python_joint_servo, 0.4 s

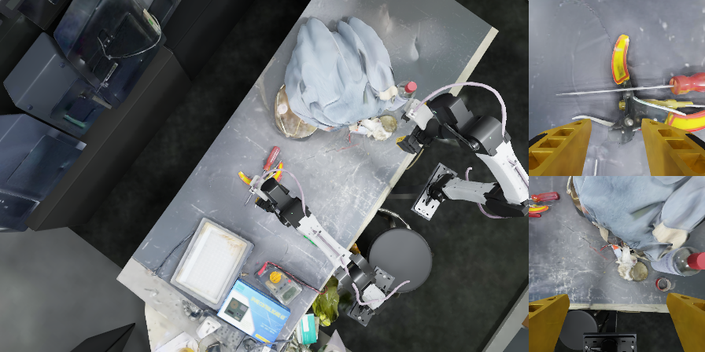R joints -14 78 98 -84 -6 -10, 278 -278 298, 44 1 -90, -2 -100 -2, 94. L joints -14 130 106 -38 -7 -10, 539 117 63, 49 2 -87, -3 -100 -4, 49. Camera 528 134 1356, 3 -5 -100, -85 -53 0
right.servo_j([-0.239, 1.367, 1.710, -1.468, -0.109, -0.183])
right.gripper.move(0.094)
left.servo_j([-0.245, 2.270, 1.849, -0.662, -0.130, -0.176])
left.gripper.move(0.049)

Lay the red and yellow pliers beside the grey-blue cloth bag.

left.servo_j([-0.243, 2.492, 2.143, -0.642, -0.201, -0.189])
left.gripper.move(0.050)
